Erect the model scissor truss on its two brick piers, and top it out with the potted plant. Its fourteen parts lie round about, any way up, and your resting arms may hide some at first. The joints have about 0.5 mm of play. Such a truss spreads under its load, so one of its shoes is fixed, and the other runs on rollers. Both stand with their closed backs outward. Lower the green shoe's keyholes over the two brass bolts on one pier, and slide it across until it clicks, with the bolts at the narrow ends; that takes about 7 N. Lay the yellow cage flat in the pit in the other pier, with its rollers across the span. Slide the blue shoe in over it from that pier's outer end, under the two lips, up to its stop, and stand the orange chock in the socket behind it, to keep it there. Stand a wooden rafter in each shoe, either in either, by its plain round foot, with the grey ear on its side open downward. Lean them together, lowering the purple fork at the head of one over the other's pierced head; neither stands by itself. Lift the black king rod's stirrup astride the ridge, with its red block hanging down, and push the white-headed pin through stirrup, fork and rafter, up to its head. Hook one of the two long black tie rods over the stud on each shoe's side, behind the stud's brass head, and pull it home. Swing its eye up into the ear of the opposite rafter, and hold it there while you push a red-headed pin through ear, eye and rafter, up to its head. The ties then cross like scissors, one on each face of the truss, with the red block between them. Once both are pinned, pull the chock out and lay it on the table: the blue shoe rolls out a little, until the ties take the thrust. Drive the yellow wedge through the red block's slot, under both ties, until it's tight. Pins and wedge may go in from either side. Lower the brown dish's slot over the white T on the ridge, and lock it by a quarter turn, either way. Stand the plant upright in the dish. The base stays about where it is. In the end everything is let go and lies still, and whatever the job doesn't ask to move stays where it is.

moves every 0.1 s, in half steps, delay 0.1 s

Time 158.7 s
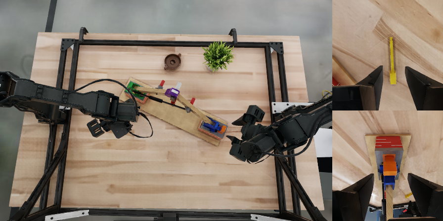C577 R561699275455587523457502410049 L453718285501600498418499443031

L498508504506494501500
hold
hold
hold
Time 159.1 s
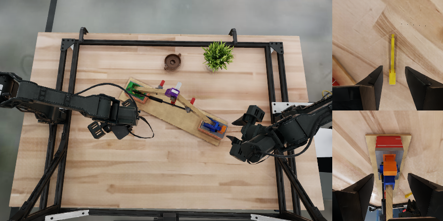C577 R561699275455587523457502410049 L453719285500600500419500442031

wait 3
R488520505
R477540508500498500500
R476542510
R482532508
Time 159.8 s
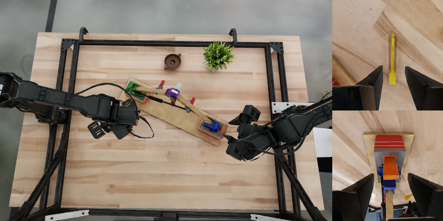C577 R558705277455586522458502409049 L453719285500600500419500442031

R491518504502500501487
R496512503502500501487
R497506501500500500460
R499504502500500500463
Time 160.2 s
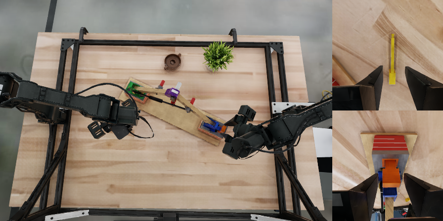C577 R557707277455586523458502409024 L453719285500600500419500442031

R500502500500500500476
R500500500500500500477
R502496501500500500477
R500494500
R498486499
R500482500
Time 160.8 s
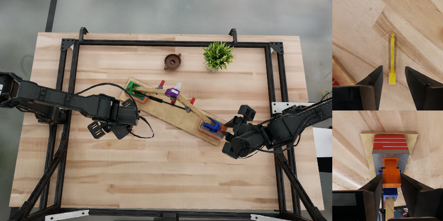C577 R557706277455586523458502409024 L453719285500600500419500442031

R502478501
R500476500
R500474500
R500472500
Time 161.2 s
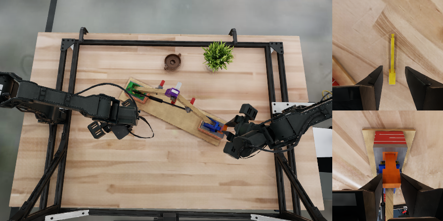C577 R557702277455586523458502409024 L453719285500600500419500442031

R500466500
R500464500
R502478501
R500492500
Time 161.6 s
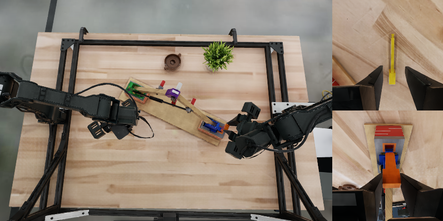C577 R557696277455586523458502409024 L453719285500600500419500442031

hold
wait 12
R498496492496506503490
R497492485492512507490
R498486467478528515490
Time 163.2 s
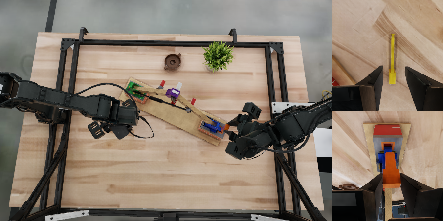C577 R556695276453586522455499411024 L453719285500600500419500442031

R500486454468542521490
R505498446455554528490
R513512443447558530490
R515530451443558530490
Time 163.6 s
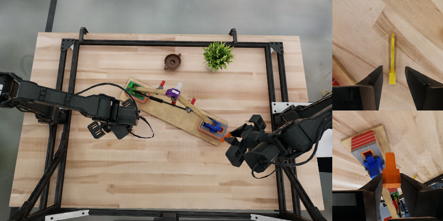C577 R557695266445581517431467435024 L453719285500600500419500442031

R516540459438560530490
R512548470436560526490
R507550474436558525490
R500548479436556522490
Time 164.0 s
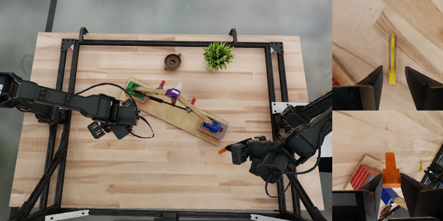C577 R560703259434574509425435488024 L453719285500600500419500442031

R496546482434558521490
R491542484432556520490
R489540483432556520490
R485536485431554517490
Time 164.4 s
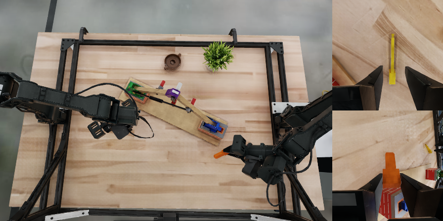C577 R558712256426567505442432546024 L453719285500600500419500442031

R484534484431552517490
R479532484430550516490
R477532483430550516490
R478528486433542514490
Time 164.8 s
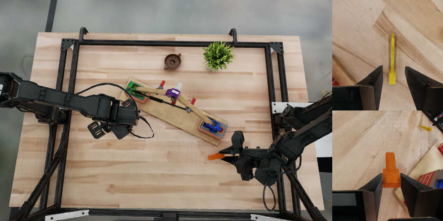C577 R555719252419559503475460588024 L453719286500600500419500442031

R481528489441536511490
R486522492454526509490
R488518493462520507490
R492512498475514504490
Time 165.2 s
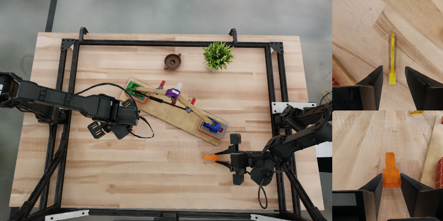C577 R552723250415553501496492600024 L453719286500600500419500442031

R496508500483508502490
R498504499493504501490
R500502500
hold
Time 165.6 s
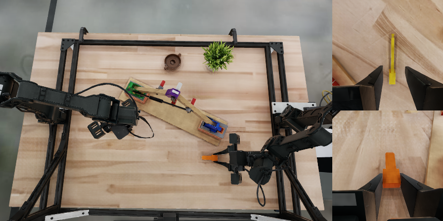C577 R551724250415552501500499600024 L453719286500600500419500442031

hold
hold
R499506502 L499512502
R499512502 L500524500
R500516500 L500530500
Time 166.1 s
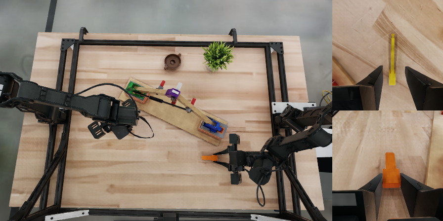C577 R551725250415552501501499600024 L453721286500600500419500442031

R501514498 L499530502
R500510500 L499530502
R500508500 L500530500
R500504500 L500518500
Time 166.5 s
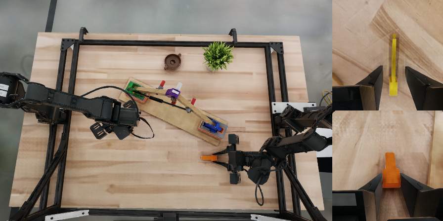C577 R551727250415552501500499600024 L453727286500600500419500442031

R502502501500500500514 L500510500499500502486
R502500501500500500511 L500506500499500502486
R504498500500500500509 L500504500500500500474
R507498499 L500502500500500500482
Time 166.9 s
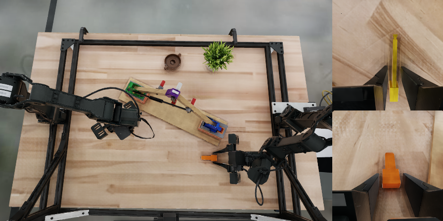C577 R551727250415552501500499600034 L453729286500600500419500441007

R513494500 L500502500500500500493
R518490501 L500500500
R521488500
R515492501
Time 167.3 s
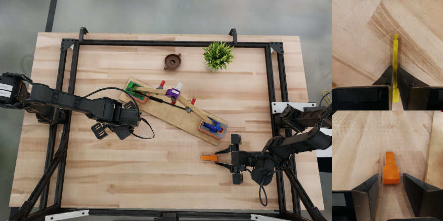C577 R554726250415552501500499600034 L453729286500600500419500441005

R512494502 L500498500
R514494503 L500496500
R515492501 L500496500
R513492500 L503494499
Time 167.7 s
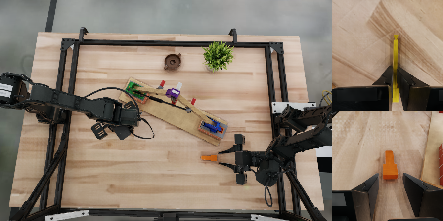C577 R557724250415552501500499600034 L453728286499600500419500441005

R512494500 L503494499
R509496500
R504500500 L500494500
L500490500
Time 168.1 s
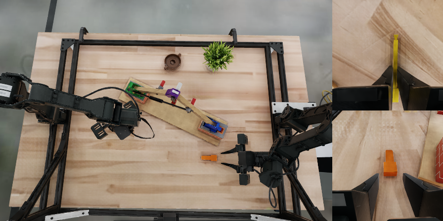C577 R559723250415552501500499600034 L453728286499600500419500441005

L500488500
L500490500
L503490499
L503488499
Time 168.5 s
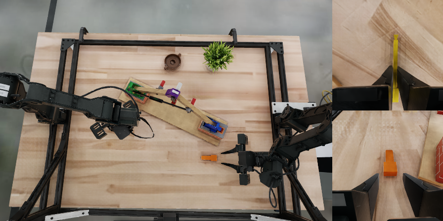C577 R559723250415552501500499600034 L453726286499600500419500441005

L503488499
L500488500
L500490500
L500488500
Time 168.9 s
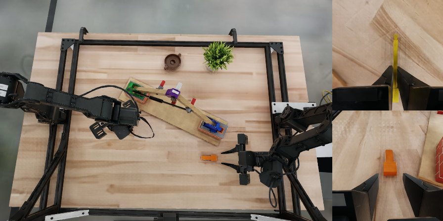C577 R559723250415552501500499600034 L453724286499600500419500441005

L500488500
L502492501
hold
hold
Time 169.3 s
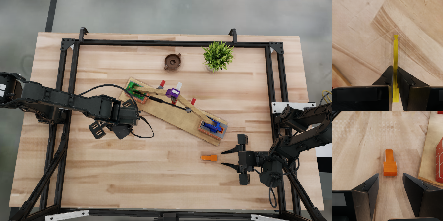C577 R559723250415552501500499600034 L453723286499600500419500441005

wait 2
R495492497500498496500
R491486495499498493500
R480458491496494486500 L513496500503506495496
R469434490496490482500 L530492500506514489496
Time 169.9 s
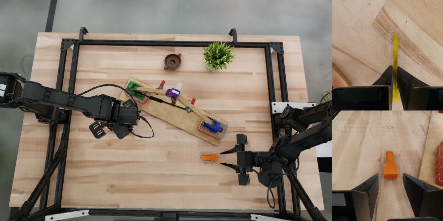C577 R556719249417555499500501600034 L454722286500600500419500442005

R457404499494486478500 L565480501515528476496
R450382504490482481500 L592470502523540467496
R447372517489480483500 L616452497531548460496
R447374526490478485500 L625440493537550457496
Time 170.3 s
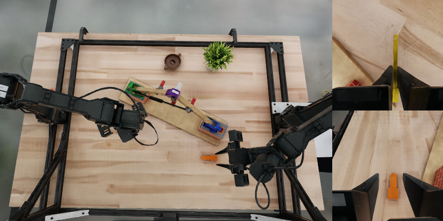C577 R547699249427567487489507599034 L470717286522597511409524466005

R446378537487474486500 L624424486540548456496
R446380541486472488500 L617418482541544459496
R445390550481470489500 L608408477543538459496
R446400553477468488500 L601402473544534460496
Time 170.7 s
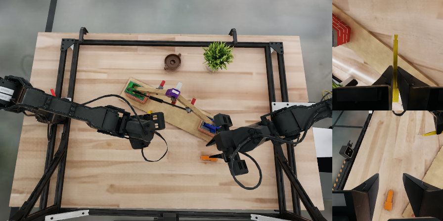C577 R535676257438572468474520594034 L495702283554581524416554507005

R448406563465470490500 L591392467546528461496
R450404566454470493500 L583386465546524461496
R461406563450478500500 L568378464545518463496
R473410554451486505500 L559376464544512465496
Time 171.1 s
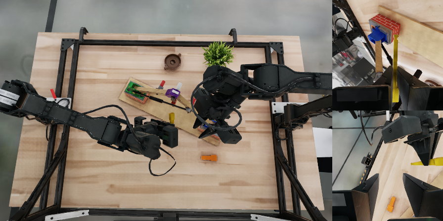C577 R524657270451560437459548578034 L512680277577554533437566540005

R486422538462492511500 L542382464540508469496
R494432528473494512500 L530392466536504472496
R500456513485496510500 L517412473528500479496
R501472507492498507500 L510428478523496483496
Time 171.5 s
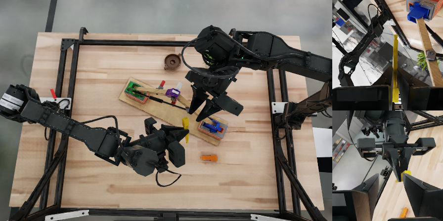C577 R522644276449541424453561564034 L520658270587528540452564560005

R501490503 L505454487515496490496
R500494500 L502472492508498493496
L501488498
L500496500
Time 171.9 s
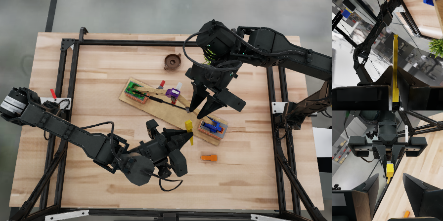C577 R522643277449540424452561563034 L521652268588520543455563563005

hold
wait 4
R492504489
R486508479
R485510478
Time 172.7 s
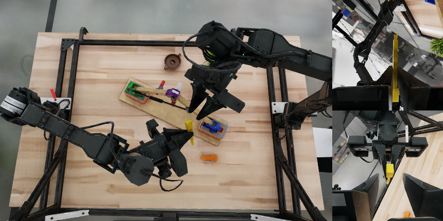C577 R520643274449540424452561563034 L521652268588520543455563563005

R489510483498500499500
R494506490
R495504493
R493504492
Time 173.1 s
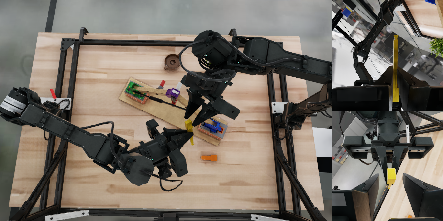C577 R519645272449539423453562563034 L521652268588520543455563563005

R493504492
R495506493
R495508493
R497506494
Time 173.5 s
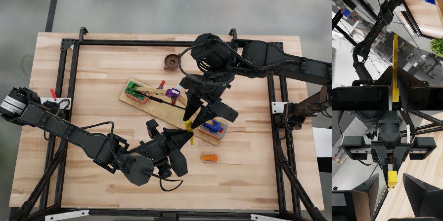C577 R518645270449539423452561563034 L521652268588520543455563563005

R498504495498500499490
R496504495498500499490
R497502496500500500470
R499500497500498500475
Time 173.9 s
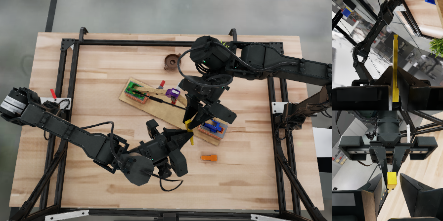C577 R517646269449539423453562563013 L521652268588520543455563563005

R498502499501500498487
R500500500500500500489
R500502500500500500489
R500502500500500500489
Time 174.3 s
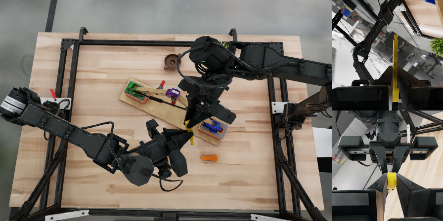C577 R517646269449539423453562563012 L521652268588520543454563563005

hold
hold
L500500500500500500514
R500500500 L499500497500500500512
L496498498500500500509
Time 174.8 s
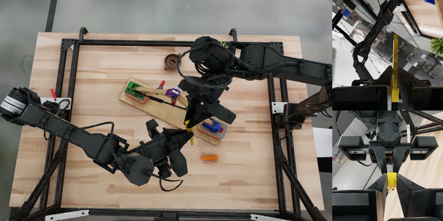C577 R517646269449539423453562563012 L521652268588520543454563563016

L494498494
L477496488
L462494482
L455494478
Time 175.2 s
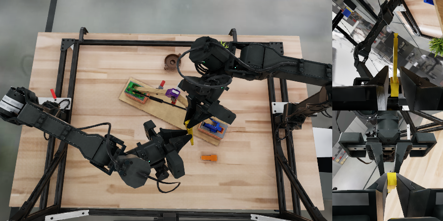C577 R517646269449539423453562563012 L517650266588520543455563563016

L455494478
R499502511498504492490 L473498487
R499504522495510484490 L491500495
R504504559489526471490 L503512506501498507500
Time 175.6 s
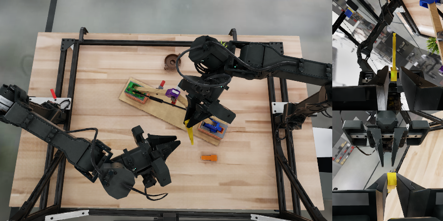C577 R517646271449540424457565563012 L511649263588520543455563564016

R507502588484538459490 L507524513505494512500
R514502617479550455490 L511552534509488525500
R518502630478558454490 L514572549512482536500
R521522632471562448490 L508590573517474548508
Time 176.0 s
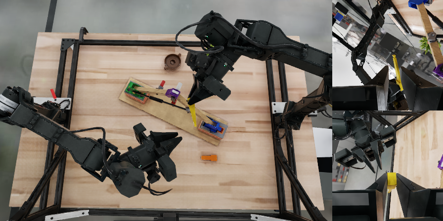C577 R520647293439548437500580561012 L513658269580531551441551563016

R522536626467562443490 L500598587519470553508
R519562606461556438490 L486588588519470553505
R515578590458552436490 L478574582517472548500
R509592567454548434490 L478552565514476537500
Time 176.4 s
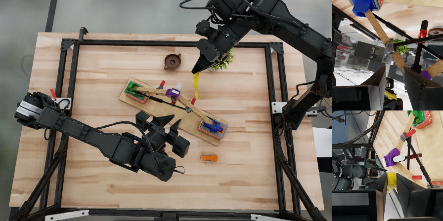C577 R524658315439560448553579529012 L510675286554548570417518553023

R506600551453544431490 L479538555511480531500
R500604534451542430490 L484522537507488520500
R496606523451540430490 L489514521505494512500
R491596513458536436490 L495506509502496505500
